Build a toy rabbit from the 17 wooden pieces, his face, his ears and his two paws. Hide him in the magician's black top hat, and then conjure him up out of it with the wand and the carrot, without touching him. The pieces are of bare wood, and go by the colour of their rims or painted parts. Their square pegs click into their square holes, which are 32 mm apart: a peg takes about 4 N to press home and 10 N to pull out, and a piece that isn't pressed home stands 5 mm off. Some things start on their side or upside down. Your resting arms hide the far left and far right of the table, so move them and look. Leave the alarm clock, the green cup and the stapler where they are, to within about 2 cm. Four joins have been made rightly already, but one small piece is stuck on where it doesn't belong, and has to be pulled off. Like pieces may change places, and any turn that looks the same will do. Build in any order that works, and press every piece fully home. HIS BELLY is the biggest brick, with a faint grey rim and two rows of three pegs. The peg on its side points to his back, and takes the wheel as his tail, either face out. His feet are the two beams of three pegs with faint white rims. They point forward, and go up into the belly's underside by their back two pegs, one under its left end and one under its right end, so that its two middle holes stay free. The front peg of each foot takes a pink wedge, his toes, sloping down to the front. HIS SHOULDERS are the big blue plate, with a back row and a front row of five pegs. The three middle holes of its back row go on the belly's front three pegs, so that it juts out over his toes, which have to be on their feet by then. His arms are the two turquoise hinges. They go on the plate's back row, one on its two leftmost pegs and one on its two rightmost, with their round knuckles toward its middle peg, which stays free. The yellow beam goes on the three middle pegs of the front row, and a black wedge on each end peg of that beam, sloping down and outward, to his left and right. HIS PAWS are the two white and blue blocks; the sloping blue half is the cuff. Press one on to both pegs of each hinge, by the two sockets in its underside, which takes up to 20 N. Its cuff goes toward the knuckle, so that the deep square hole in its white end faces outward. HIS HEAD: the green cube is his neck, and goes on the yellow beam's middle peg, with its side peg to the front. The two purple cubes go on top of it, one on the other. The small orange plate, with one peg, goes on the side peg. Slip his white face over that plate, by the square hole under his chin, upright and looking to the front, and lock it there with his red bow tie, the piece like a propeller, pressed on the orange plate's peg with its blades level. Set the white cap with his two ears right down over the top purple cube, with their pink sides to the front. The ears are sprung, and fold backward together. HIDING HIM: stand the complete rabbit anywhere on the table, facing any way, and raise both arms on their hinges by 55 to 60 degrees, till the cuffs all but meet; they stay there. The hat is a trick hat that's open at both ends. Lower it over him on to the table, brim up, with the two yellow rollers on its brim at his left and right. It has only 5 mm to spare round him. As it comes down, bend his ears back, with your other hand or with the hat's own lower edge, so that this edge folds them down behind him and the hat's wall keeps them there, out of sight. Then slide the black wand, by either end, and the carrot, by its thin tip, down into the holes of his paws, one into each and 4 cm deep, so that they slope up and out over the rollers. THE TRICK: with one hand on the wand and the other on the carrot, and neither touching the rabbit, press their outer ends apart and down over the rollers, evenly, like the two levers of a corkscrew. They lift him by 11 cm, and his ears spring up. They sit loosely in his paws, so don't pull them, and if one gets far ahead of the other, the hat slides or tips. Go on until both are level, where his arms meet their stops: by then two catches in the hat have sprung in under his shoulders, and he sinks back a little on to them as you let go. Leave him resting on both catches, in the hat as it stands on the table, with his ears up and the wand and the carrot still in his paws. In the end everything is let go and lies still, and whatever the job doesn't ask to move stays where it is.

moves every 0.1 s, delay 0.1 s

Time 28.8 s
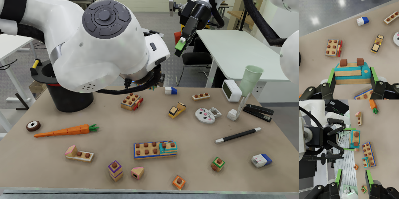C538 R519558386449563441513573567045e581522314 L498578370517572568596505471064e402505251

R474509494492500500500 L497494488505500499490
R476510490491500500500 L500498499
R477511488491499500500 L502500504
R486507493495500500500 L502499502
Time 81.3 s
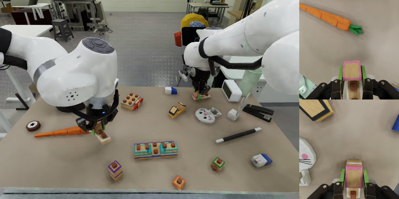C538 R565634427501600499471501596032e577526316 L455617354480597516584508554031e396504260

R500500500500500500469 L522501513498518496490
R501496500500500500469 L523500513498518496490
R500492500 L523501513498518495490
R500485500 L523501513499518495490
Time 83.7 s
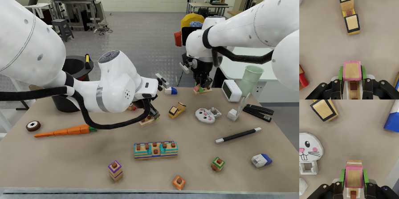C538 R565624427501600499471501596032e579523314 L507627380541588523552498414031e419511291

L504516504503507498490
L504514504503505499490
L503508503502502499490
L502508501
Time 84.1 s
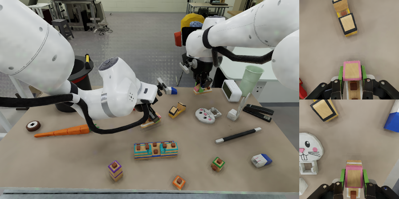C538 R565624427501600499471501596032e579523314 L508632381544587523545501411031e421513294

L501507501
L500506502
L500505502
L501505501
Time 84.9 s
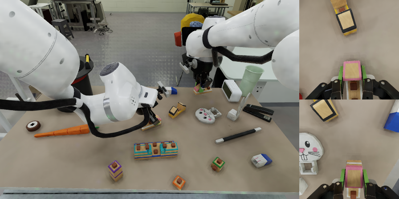C538 R565624427501600499471501596032e579523314 L508636381544587523545501411031e422514296

L501502502
hold
hold
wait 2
R499497492500508500490 L500501501500500500514
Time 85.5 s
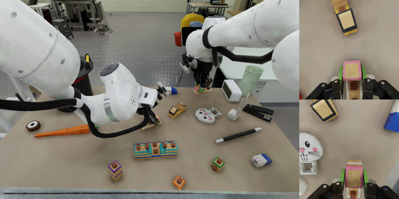C538 R565624427501600499471501596032e579522313 L508636381544587523545501411031e423514296

R498493485500516500490 L500501500500500500509
R497490479500518500490 L500501500500500500509
R498490480501518500490
R499493481501518500490 L494486497
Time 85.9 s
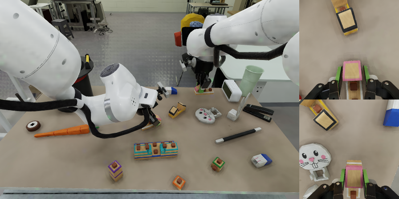C538 R564620421501600499497501600032e580518308 L508637382544587523545501411040e421513295

R498493480501519500490 L488475493
R496494483500516500490 L481467490497498501523
R496495485500513500490 L480469491495495503523
R496497488500512500490 L482473494494495504520
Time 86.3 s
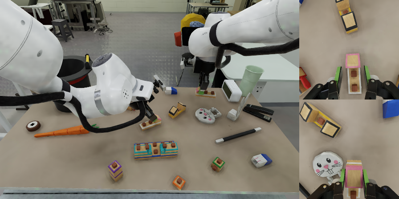C538 R563618414500600499522501598032e582514302 L502625379543588522549498413052e416509288

R496497487501512500490 L482473497494494505511
R494497488501512500490 L480472499494493505500
R494498487500511500490 L479470502494492506500
R497499493500507500490 L487482500495495503500
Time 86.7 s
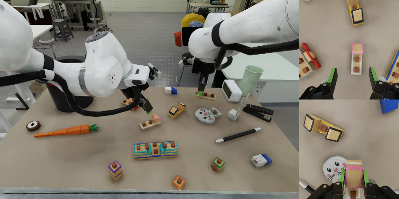C538 R560617409501600499539501592032e583512298 L495613379535592518557494418063e410506282

R497498492500507500490 L485485506496495504500
R495499490500511500490 L481485511495493505500
R492498486501512500490 L474476515494492506500
R493498487501512500490 L476481519494492506500
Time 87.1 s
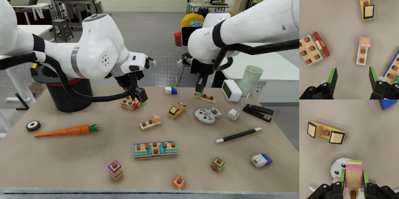C538 R558616405501600499552500585032e584511296 L487605384528595515565492424063e408506282

R494499488501512501490 L477492524494492506500
R493499489500512501490 L479498529494491506500
R495500493500507500490 L488498518496495504500
R495499493500507500490 L490501517497495504500
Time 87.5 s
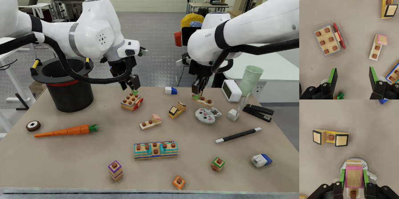C538 R555615401500600499565501576032e586509293 L479603394520597510573492432063e409508288

R494499491500511500490 L489506522496493505500
R492499487500512500490 L483509534495491507500
R495499491501506500490 L491504522497495504500
R496500493501506500490 L499509516498495504500
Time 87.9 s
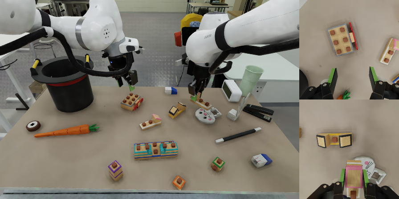C538 R553615397500600499575500566032e587508291 L475606404513599506580493440063e414512297

R494500491500511500490 L501517518497492505500
R491500488500512500490 L501525528496491507500
R494499492500507500490 L502515519497495505500
R496499493501507500490 L501513510498496504500
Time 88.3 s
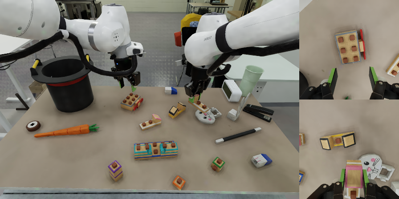C538 R550615394500600499584500555032e588507289 L477614412506600503586496448063e419519307

R493500491500511500490 L500520509498494505500
R490500488500512500490 L502533515497493506500
R489500487500514500490 L504521511498496504500
R488500485501517500490 L500500503
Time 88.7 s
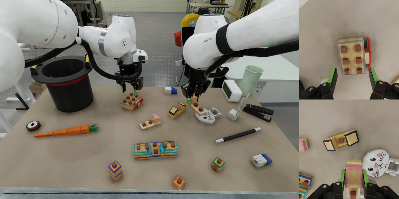C538 R547615390500600499593500538032e589507287 L478625416501600499589499455063e423524313

R486500483501518500490 L496490498
R486501483501518500490 L496497498
R487501485500518501490 L499503499
R486501485500518501490
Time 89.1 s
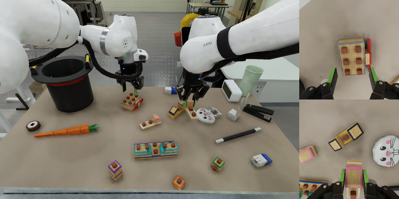C538 R541615384500600499599500510032e590506285 L477623416501600499589499455063e424525313

R485501484500519500490
R485502484501519500490
R485502486501518500490
R486502486501518500490
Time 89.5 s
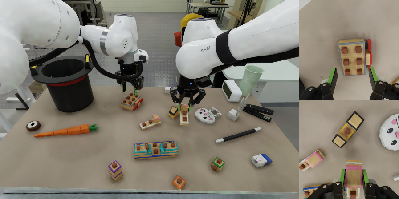C538 R535616377500600499598500481032e591505283 L477622416500600500589500455063e424525313

R485503487500518500490
R484504487500518500490
R483505488500518500490
R482505489501518501490
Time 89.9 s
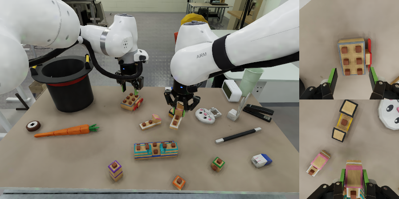C538 R528617372500600499589499455032e590505282 L477622416500600500589500455063e424525313

R481507491501518501490
R482508492500518500490
R482509494499518500490
R480509495500518500490
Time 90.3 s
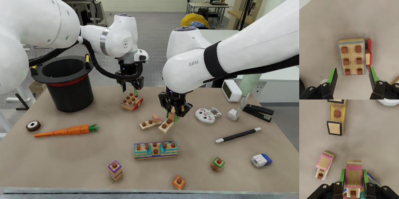C538 R521620369500600499573499432032e587506283 L477622416500600500589500455063e424525313

R482510495500518501490
R484509495500516501490
R490506497500511501490
R495507499500506500490
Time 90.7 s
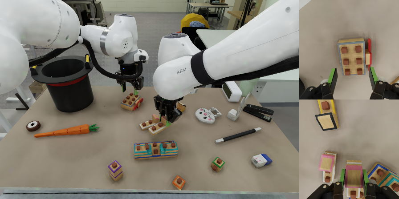C538 R515624368500600499556500417032e583507284 L477622416500600500589500455063e424525313

R497509499500505500490
R497510500500504500490
R497508499500503501490
R498506499500504501490
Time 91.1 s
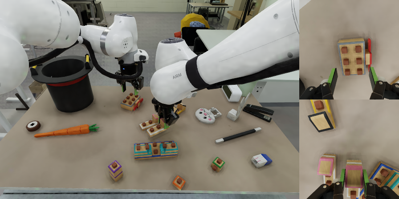C538 R514627368500600499550499414032e581508285 L477622416500600500589500455063e424525313

R498507499500504501490
R498508499500503501490
R498505499
hold
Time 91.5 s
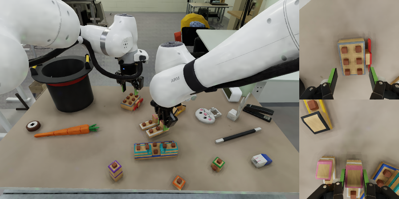C538 R514630368500600499546499411032e580508286 L477622416500600500589500455063e424525313

hold
hold
hold
hold
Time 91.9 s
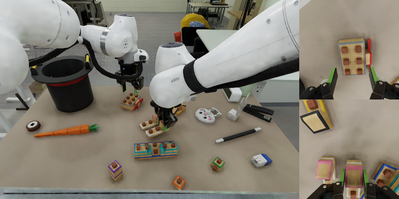C538 R514630367499600499546500411032e580508286 L477622416500600500589500455063e424525313

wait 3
R500501500 L499509501
R500503499 L499518501
R500503499 L500520502
R500503500 L501515502
R500502501 L501507501
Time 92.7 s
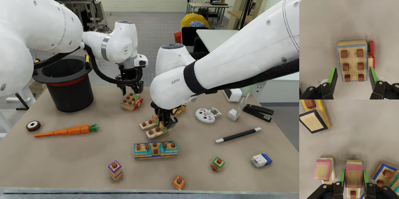C538 R514631367499600499546500411032e580508286 L477629416500600500589500455063e424526314

R500503501 L501507500
R500503501 L501507501
R500503500 L501505501
R499502500 L501501501500500499460
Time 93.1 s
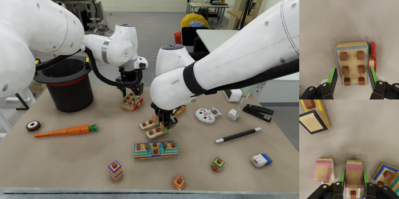C538 R514632367499600499546500411032e579508286 L477631416499600500589500455063e425527315

R499503500 L501500501500500499460
R499503501 L501500501500500499460
R500503501 L501500501500500500460
R500504501 L501501501500500500460
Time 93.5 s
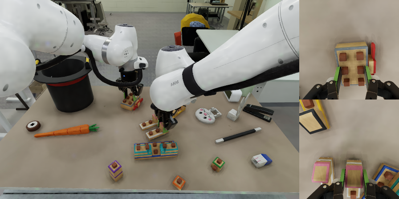C538 R514633367499600499546500411032e579509286 L477631416500600500590500455045e425527315

R500505501 L501501501500500500460
R499505501 L501497501500500500460
R499504500 L501493501
R500502500 L500486500
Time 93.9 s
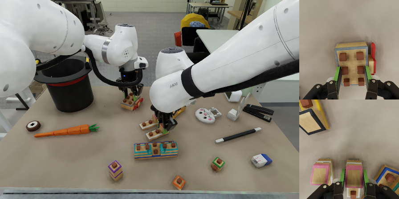C538 R514634367499600499547500411032e578509287 L477630416500600500590500455045e425526315

R500502501 L499484499
R500502501 L499486499
R499502501 L499490499
L500492500
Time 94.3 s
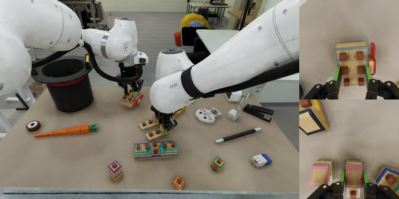C538 R514634367499600499546500411032e578509287 L477625416500600500590500455045e424525314

L499491500
L499491500
L499492499
L499493499
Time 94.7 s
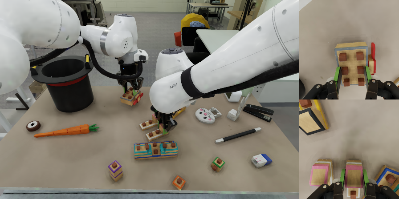C538 R514635367499600499546500411032e578509287 L477622416500600500590500455045e424525313

L499495499
L499498500
hold
hold
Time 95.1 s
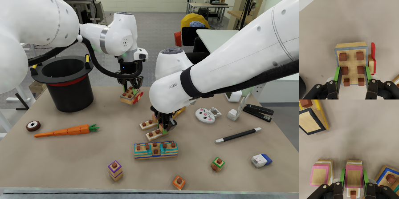C538 R514635367499600499546500411032e578509287 L477621416500600500590500455045e423524313

R500501500500500500514 L501487497498503496490
R500501500500500500509 L503475495496505492490
R500501500500500500509 L503464493494506489490
L504464493493507489490
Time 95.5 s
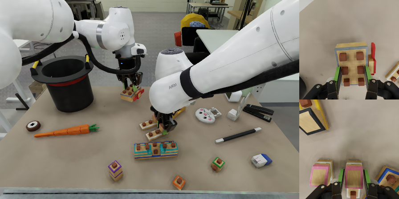C538 R514635367499600499547500411041e578509287 L478612415509599495586489450045e421523313

R500497499 L505476494495505492490
R501484499 L506472493495506491490
R502471499 L508465489494508488490
R501456501506498502505 L509456486494509485490
